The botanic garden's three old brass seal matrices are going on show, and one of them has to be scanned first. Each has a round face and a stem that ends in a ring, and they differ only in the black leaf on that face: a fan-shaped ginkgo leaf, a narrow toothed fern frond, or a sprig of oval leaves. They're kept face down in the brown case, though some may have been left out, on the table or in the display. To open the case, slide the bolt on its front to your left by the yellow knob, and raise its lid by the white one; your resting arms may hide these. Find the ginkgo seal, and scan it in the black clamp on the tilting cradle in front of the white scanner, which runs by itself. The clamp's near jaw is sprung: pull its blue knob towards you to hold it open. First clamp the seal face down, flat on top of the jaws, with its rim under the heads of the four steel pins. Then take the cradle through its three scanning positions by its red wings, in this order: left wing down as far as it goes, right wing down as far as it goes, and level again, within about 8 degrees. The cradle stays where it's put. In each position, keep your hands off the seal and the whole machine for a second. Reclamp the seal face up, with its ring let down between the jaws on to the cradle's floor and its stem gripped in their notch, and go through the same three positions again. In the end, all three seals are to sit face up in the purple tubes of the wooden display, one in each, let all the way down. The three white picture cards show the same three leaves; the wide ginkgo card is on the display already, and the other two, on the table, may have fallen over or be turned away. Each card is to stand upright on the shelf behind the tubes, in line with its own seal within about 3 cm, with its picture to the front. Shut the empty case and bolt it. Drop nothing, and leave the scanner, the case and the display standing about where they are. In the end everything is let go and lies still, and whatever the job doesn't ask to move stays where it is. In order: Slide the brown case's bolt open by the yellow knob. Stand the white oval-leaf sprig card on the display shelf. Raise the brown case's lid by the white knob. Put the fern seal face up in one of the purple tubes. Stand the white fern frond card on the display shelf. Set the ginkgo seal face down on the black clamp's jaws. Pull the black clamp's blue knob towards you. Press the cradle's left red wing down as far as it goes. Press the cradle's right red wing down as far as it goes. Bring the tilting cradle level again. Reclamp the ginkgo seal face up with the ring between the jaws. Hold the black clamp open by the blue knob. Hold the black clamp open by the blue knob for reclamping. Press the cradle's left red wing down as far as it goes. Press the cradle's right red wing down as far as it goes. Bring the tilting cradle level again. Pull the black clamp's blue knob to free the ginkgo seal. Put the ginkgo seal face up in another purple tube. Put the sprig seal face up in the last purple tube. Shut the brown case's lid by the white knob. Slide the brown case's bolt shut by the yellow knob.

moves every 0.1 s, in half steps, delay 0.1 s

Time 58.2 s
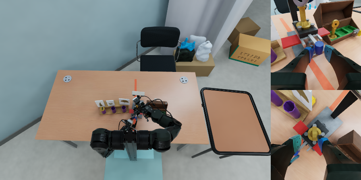C560 R499792374464581545578500563031e558742318 L498808359557517580581500442026e447760288

L493504504
L490504503
L490506503
L490504503
R505484493 L480500488
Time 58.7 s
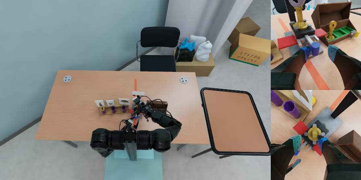C560 R499792374464581545578500563031e559741318 L499808358558517580581500441034e446760289

R511466488 L472496472
R517460486505504506469 L465476485494500505466
R517462486510508515469 L460456512491498508466
R515478487507506512483 L472446526498498501480
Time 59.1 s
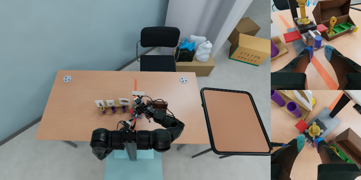C560 R501786372462579547578501562009e563740316 L494806356558522579581501441010e440758285

R511502488506508513500 L482464541496498501500
R507512496511510520500 L479486551489500506500
R515524493510512518500 L473480568492498506500
R518530493511516522500 L483496574497498505500
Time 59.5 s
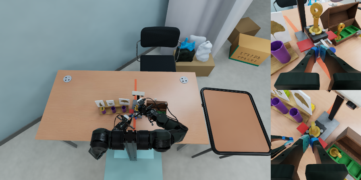C560 R503786370456570555581506558000e566740309 L489801364557528577581500441000e435757287

R519536495513518525500 L493524568495500504500
R522542492513518525500 L495548548
R522542492513518528500 L497550531
R519538492512516527500 L494550515
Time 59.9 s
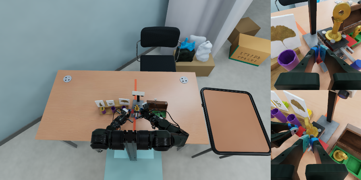C560 R506791370451554568585516549000e567742302 L486805376556530577581501441000e438758297

R516536492511514522500 L494546508
R509522495505508512500 L496542501
R505514496 L499542493
L504536489
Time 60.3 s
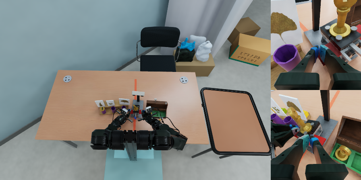C560 R509796369450544575587523544000e565745297 L486812379556529578581501442000e443758304

L507534486
R496496501 L505526488
R493492504 L502516490
R491490502 L500502487
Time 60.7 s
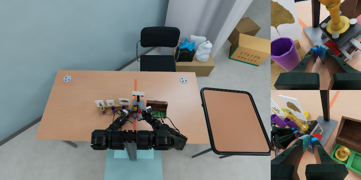C560 R508796369450543575586523544000e565745297 L486814378555528579582501442000e445758305

R491488502 L497488484
R494488502 L498476481
R497490503 L493470488
R498494504 L491472495
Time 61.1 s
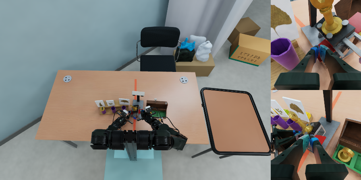C560 R507794369449543574586524545000e565745297 L486812376556532576580501441000e442759301

R500496503 L492478494
R500496503 L493484495
R500496503 L495492497
R500496503 L493492498
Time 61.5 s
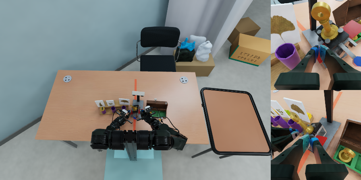C560 R506794369449543574586525545000e565745297 L485807375557531576580501440000e438758297

R500494503 L492492496
R500494503 L492488496
R500494503e496504493 L493488495
R501496504e496504493 L495494497
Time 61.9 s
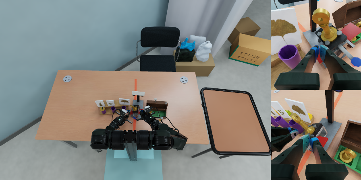C560 R506793369449543574586524545000e565745297 L485805374557531576580501440000e437758296

L496500498
R496500498 L494504499
L494502499
L496502498
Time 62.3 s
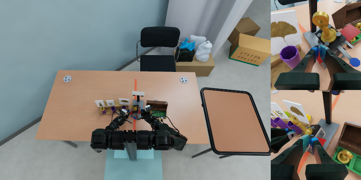C560 R506792370450543575587524544000e565745297 L485805374557531576580501440000e436758295

L496502498
L496502498
hold
hold
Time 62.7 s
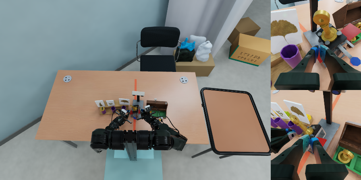C560 R506792370450543575586524544000e565746297 L484805374556531577581500441000e436758295

hold
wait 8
R494514505 L502494499
R488526510 L503488497
R487546516 L506486498
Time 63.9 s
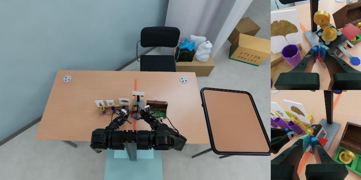C560 R505794370450543575586524544000e563747297 L484804374556531577581500441000e436758295

R485554520 L506486498
R506558511 L505486496
R527554501 L505486496
R542554494 L506486498
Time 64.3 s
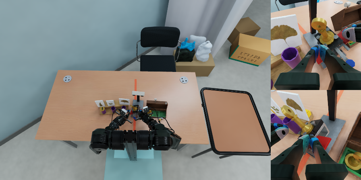C560 R502803372447539575585527546000e557751299 L485801373556531577581500441000e435757293

R554564490495504491500 L507486496
R548558489495502491500 L507486496
R538550490495502494500 L507488496
R526542494495502494500 L509488498
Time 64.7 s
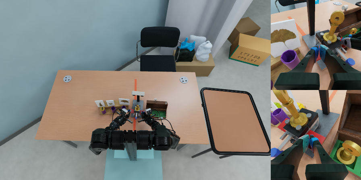C560 R510812371449541576586526544000e555752300 L486799373556531577581500441000e434757292

R513538497496500495500 L509488498
R504534499 L509488498
R502534499 L510488497
R503522497 L510488497
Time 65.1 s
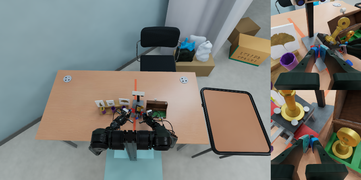C560 R511816371450541577587525543000e552753302 L488797372556531577581500441000e434757291

R498520491495496494500 L513488497
R499504486493496495500 L513490497
R502492480493496495500 L515490496
R504480476496496498500 L513492497
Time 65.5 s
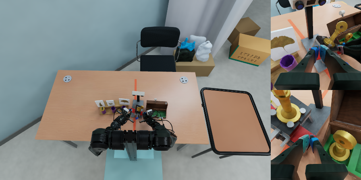C560 R512816372451542576587524543000e552753302 L489794372555531577581500442000e434757290

R510474484 L513494497
R512474493 L513494497
R510478497 L513494497
R509482495 L510496497
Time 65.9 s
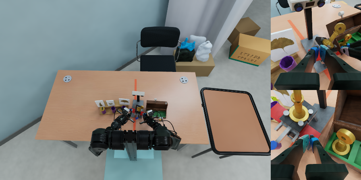C560 R512812368449543575586524545000e557751299 L490793372555531577581501442000e434757290

R509490498 L509498495
R509492498 L510498497
R510490497 L513496497
R513486497 L513494497
